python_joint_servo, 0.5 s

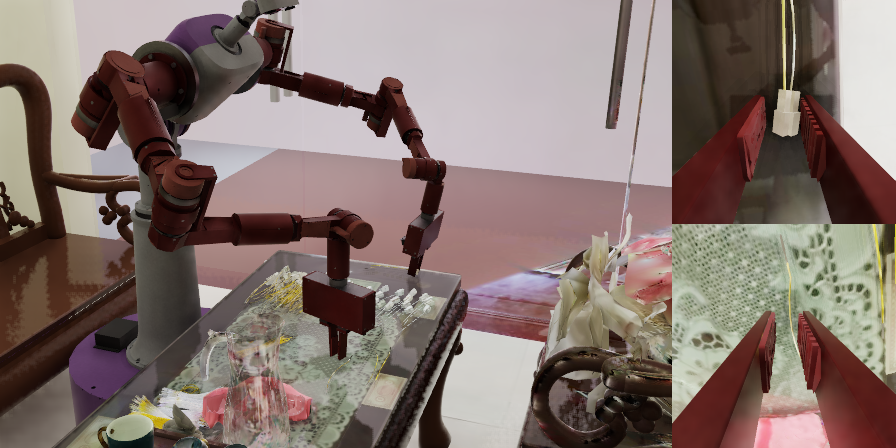R joints 10 53 15 -87 63 81 -22, 461 -293 41, -1 1 -100, 94 -33 -1, 14. L joints -29 69 16 -73 -89 73 133, 487 248 16, -20 3 -98, 11 99 1, 22. Camera 959 -1676 866, -32 88 -34, 94 34 0
right.servo_j([0.173, 0.926, 0.263, -1.522, 1.097, 1.416, -0.382])
right.gripper.move(0.014)
left.servo_j([-0.511, 1.204, 0.273, -1.280, -1.555, 1.277, 2.313])
left.gripper.move(0.022)

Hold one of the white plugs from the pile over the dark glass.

right.servo_j([0.176, 0.924, 0.265, -1.522, 1.099, 1.414, -0.389])
right.gripper.move(0.012)
left.servo_j([-0.559, 1.183, 0.239, -1.348, -1.569, 1.328, 2.226])
left.gripper.move(0.020)
